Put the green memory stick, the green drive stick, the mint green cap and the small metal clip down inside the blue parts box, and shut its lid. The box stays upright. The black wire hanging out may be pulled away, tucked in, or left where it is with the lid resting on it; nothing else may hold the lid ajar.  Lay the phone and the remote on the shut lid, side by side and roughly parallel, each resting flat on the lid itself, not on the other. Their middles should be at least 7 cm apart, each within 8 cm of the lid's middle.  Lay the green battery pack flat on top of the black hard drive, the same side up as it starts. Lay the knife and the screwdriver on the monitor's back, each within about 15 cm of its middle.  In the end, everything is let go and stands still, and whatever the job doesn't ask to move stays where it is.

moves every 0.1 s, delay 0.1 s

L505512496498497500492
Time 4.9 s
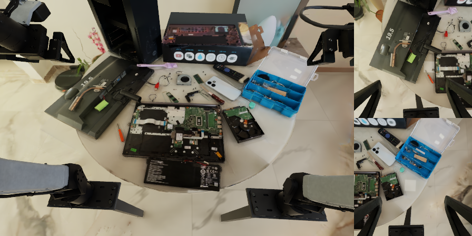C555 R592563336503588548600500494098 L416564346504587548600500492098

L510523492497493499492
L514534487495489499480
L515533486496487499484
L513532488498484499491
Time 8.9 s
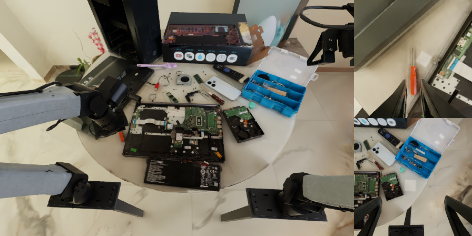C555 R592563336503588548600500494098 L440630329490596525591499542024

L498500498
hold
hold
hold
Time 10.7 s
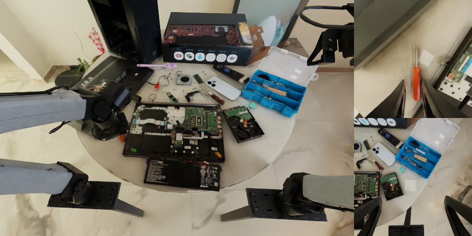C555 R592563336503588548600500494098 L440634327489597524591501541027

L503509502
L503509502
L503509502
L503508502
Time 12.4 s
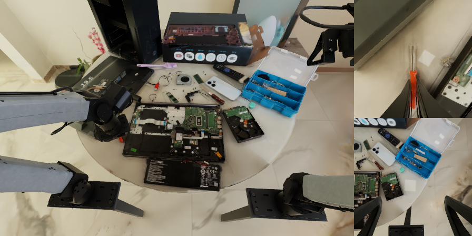C555 R592563336503588548600500494098 L440635328488597522591502541009

L501455502
L500456499
L497468495
L497479493
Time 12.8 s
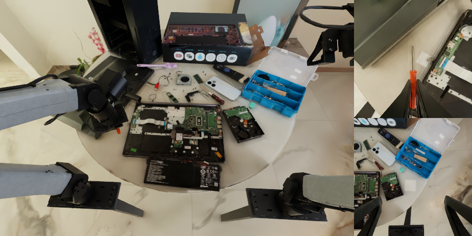C555 R592563336503588548600500494098 L441622330489596526591499541009

L497488494
L498492496
L500493500
L501493502
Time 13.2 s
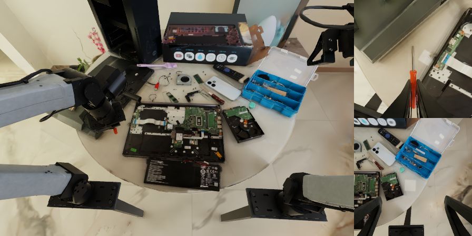C555 R592563336503588548600500494098 L440621327487597522591503541009

L502493503503500498492
L502493503503500498492
L502493503503500498492
L501496503
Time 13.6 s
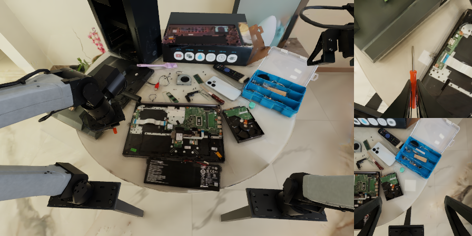C555 R592563336503588548600500494098 L440619328489596524591501541009

L501499501
hold
hold
L494496506500505500492
L487492512500509500492
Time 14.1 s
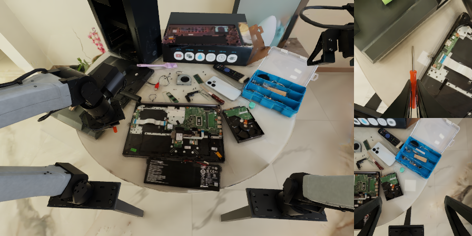C555 R592563336503588548600500494098 L440619328489596525592500540009

L478487520500516500492
L473486525500522500492
L482490518499521500492
L483494519499526500492
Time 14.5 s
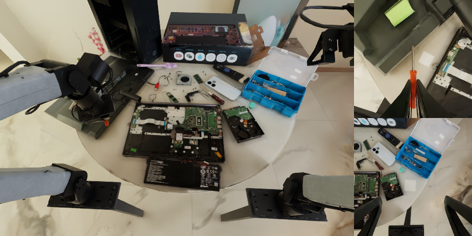C555 R592563336503588548600500494098 L430614335490596526595501532009

L481497522498529499492
L484499518498523499492
L482499523500525499492
L482500526500528499492
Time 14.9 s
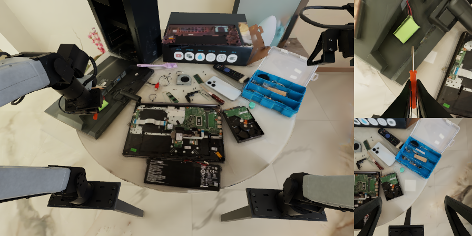C555 R592563336503588548600500494098 L423613340494597525599502513009

L486501524501523498492
L482501527502524498492
L482501528502528498492
L486500524502523498492
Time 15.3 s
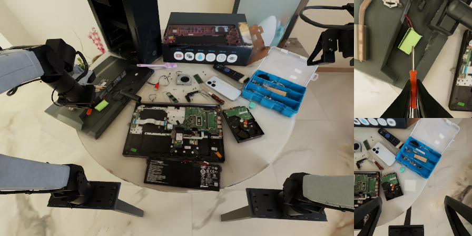C555 R592563336503588548600500494098 L416613347500597524600502494009

L482501526502524498492
L482501526502527498492
L485501523501522497492
L484505520501521497492
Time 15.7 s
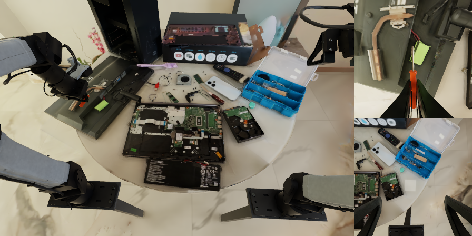C555 R592563336503588548600500494098 L407612355504597525597503476009

L487507518500522497492
L490507515500518497492
L494515511501514497492
L500519507501512496492
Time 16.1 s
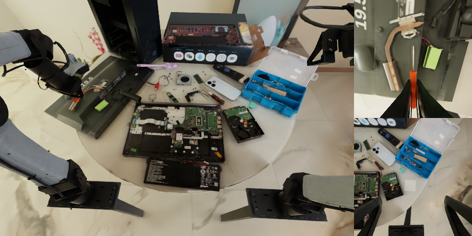C555 R592563336503588548600500494098 L403614359507597523592503461009

L500522507501509496492
L501521505500507496492
L503521503500505496492
L504519502501503496492
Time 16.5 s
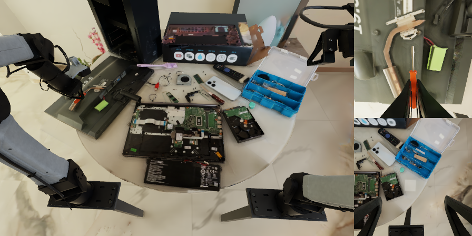C555 R592563336503588548600500494098 L402617361508597523590503456009

L504519501501502496492
L504518501500502496492
L504518501500502496492
L504518501500502496492
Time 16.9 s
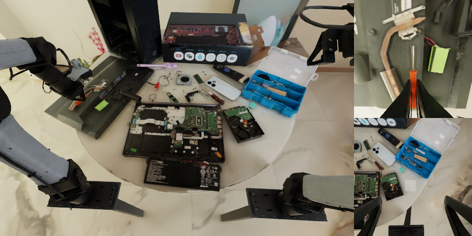C555 R592563336503588548600500494098 L402620361508597523589503455009

L504519500500502496492
L504517500500502496492
L504514500500502496492
L504511500500502496492
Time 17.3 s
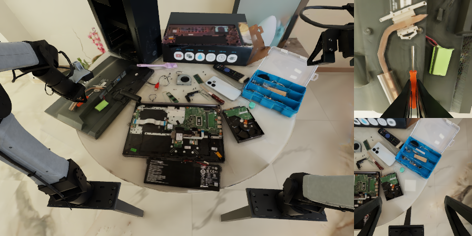C555 R592563336503588548600500494098 L402622361508597523589503455009

L504510500500502496492
L504510499500502496492
L505510499499501496492
L504509499499501496492
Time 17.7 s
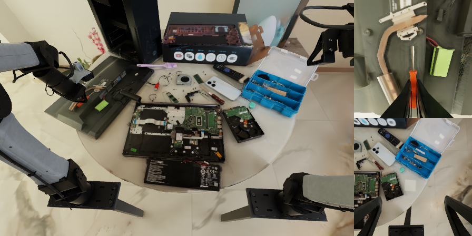C555 R592563336503588548600500494098 L402623361510597523589502455009

L503505500500501497492
L502502500
hold
hold
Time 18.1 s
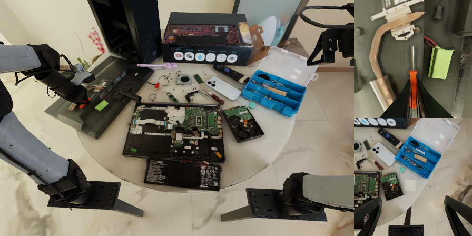C555 R592563336503588548600500494098 L403625361512597523589499454009

hold
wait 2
L499499500500500500514
L499499500500500500514
L499499500500500500512
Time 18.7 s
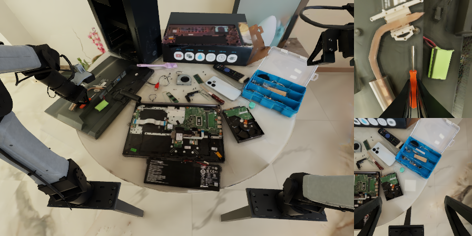C555 R592563336503588548600500494098 L403625361513597523589499454022

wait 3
L500489500
L500479501
L501471501501496501500
L503467501502492501500
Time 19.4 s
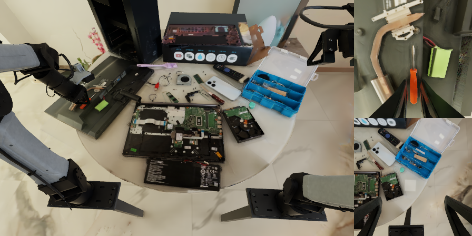C555 R592563336503588548600500494098 L403622361513597523589499454022

L507473498502484501507
L510481498503478501507
L511489498503473502509
L511496496502471502505
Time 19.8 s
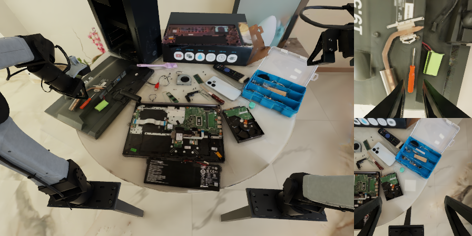C555 R592563336503588548600500494098 L406616360510596527595499468031

L508498498503469502508
L505497501504468503505
L504496502505468503508
L504495503506467504505
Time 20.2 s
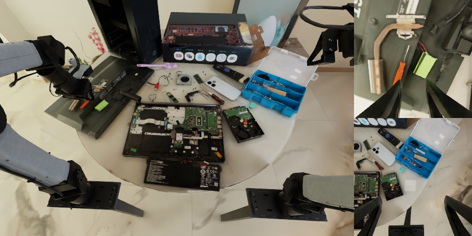C555 R592563336503588548600500494098 L410617358502596528600500493040

L504496502506467504507
L504496502506467504505
L503495502506467504508
L503495501506466504505
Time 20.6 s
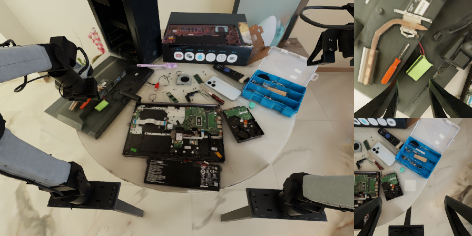C555 R592563336503588548600500494098 L414618358493595529598501520049

L502495500507466504507
L502495499507466504505
L502495499507466504508
L502495499506466504505
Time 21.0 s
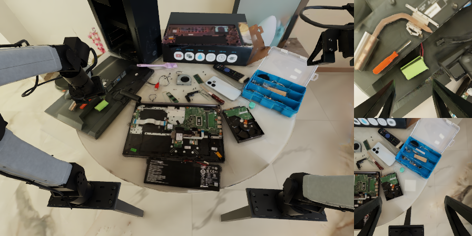C555 R592563336503588548600500494098 L417618358484594529589501546058

L502496498505467505508
L502497497505467505505
L500501500505468505507
L498504500505469505505
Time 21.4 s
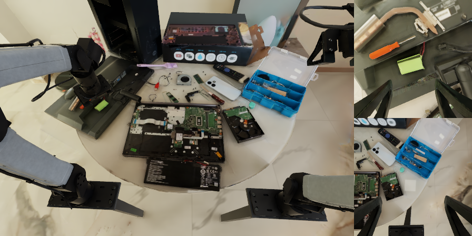C555 R592563336503588548600500494098 L421618357476593527573499568067

L494503501504477505500
L493502502503484505500
L492501503503490505500
L492503504502493506500
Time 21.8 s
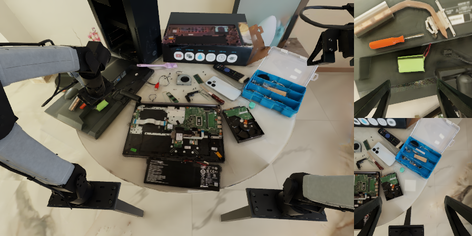C555 R592563336503588548600500494098 L421621357472593524561498579070

L492505504502495506500
L492506504502496506500
L492506504502496505500
L492505502501497505500
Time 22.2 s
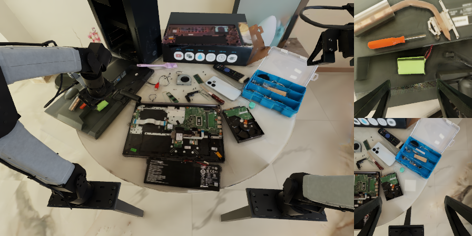C555 R592563336503588548600500494098 L421622358471593524560498580070

L493504500501497505500
L493503499500497505500
L493502498500497505500
L493501498500497505500
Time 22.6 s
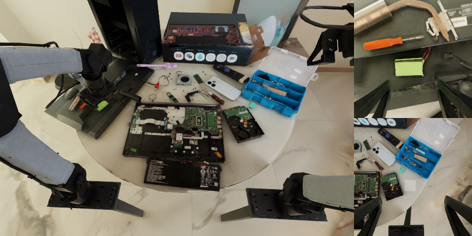C555 R592563336503588548600500494098 L421623358471593524559497580070

L493501498500497505500
L494501498500498505500
L496501499500498504500
hold
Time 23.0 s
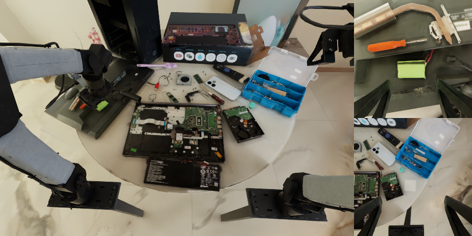C555 R592563336503588548600500494098 L419623358467591524557499582070

hold
hold
hold
hold
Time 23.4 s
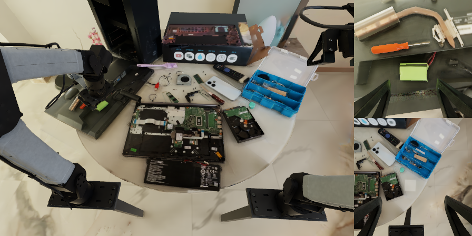C555 R592563336503588548600500494098 L418623358466591524556500583070

hold
L498506502
L495512504500502499500
L494516504
L495517504
L497515505
L499514504
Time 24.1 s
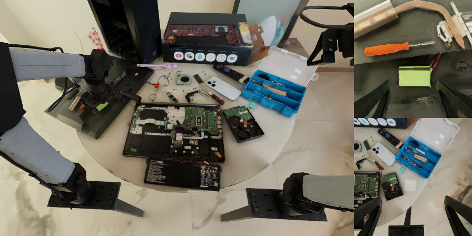C555 R592563336503588548600500494098 L417628359465591523557501582070

L500509503
L500505503
L500502502
L500502501
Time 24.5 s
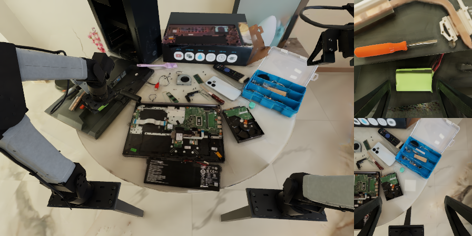C555 R592563336503588548600500494098 L417630359465591524557500582070

L499502500
L499502500
L500502499499501499460
L501502499499501499460
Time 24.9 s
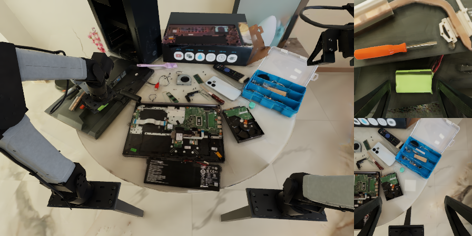C555 R592563336503588548600500494098 L416630359466591524557500582052

L502502500499501499460
L501501500499501499460
L501501499499500499460
L501501500499500499460
